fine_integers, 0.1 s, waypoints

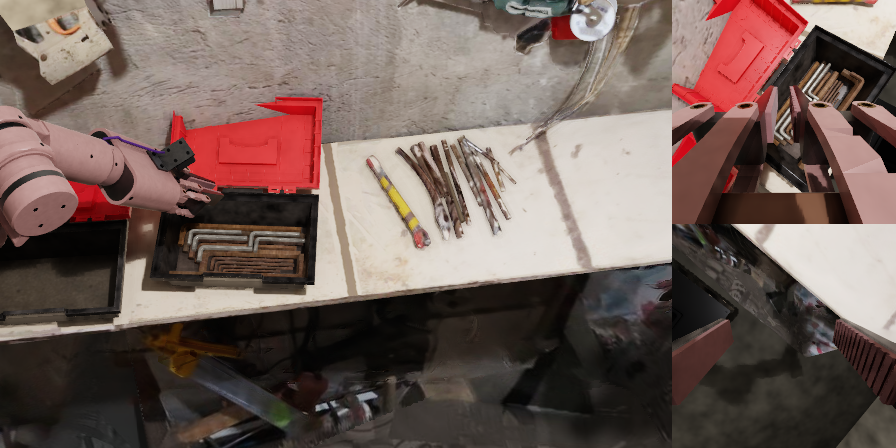R 378 -447 147, 26 -1 -97, 64 -74 18, 81. L 523 162 132, 36 -40 -84, -84 -54 -11, 11. Camera 12 19 905, 51 -2 -86, -4 -100 0
37788,-44743,14655,28181,10782,3610,8140,52330,16191,13191,24871,-14074,7931,1118

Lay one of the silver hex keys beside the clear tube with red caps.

37761,-44731,14629,28184,10782,3596,8140,50772,17143,10063,22096,-17741,7221,1037
